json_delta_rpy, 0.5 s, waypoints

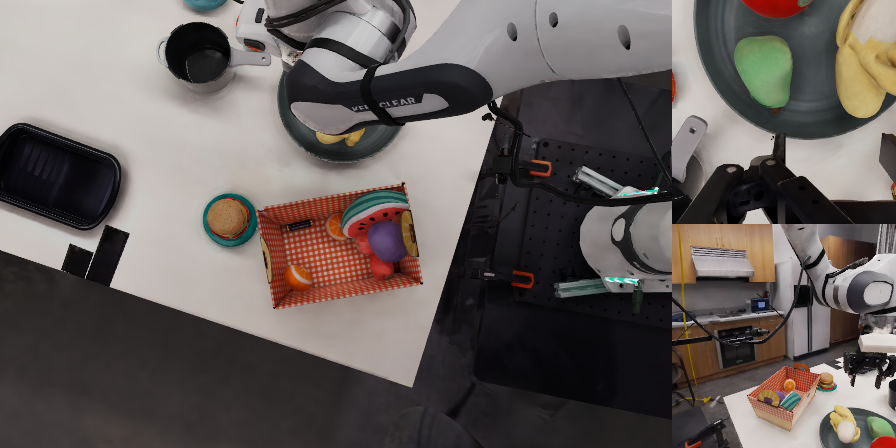R 577 -141 166, 0 8 -100, -67 74 6, 66. Camera 479 133 1041, 1 -7 -100, -98 -18 0

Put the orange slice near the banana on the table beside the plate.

{"arm": {"position": {"x": -18.5, "y": 219.9, "z": 2.5}, "rotation": {"roll": 16.1, "pitch": 17.4, "yaw": -16.5}, "grip": 0.74}}
